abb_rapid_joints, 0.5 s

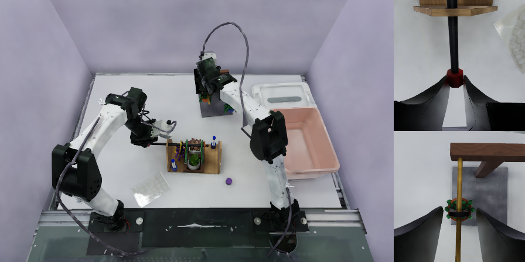R joints 31 130 121 -34 18 16, 531 -37 154, 76 9 -64, 12 -99 0, 50. L joints -17 91 76 -70 20 76, 271 200 126, -2 -35 -94, -100 4 0, 22. Camera -174 6 948, 52 0 -86, 0 -100 0
T_ROB_R: MoveAbsJ [31.0,129.9,120.7,-33.5,18.2,15.6], vmax, fine, tool0;
T_ROB_R: g_MoveTo 49.5;
T_ROB_L: MoveAbsJ [-16.6,91.1,75.6,-69.7,20.4,75.7], vmax, fine, tool0;
T_ROB_L: g_MoveTo 21.7;

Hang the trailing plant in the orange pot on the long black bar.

T_ROB_R: MoveAbsJ [31.1,130.3,121.6,-34.6,18.4,16.3], vmax, fine, tool0;
T_ROB_R: g_MoveTo 0.0;
T_ROB_L: g_MoveTo 0.0;
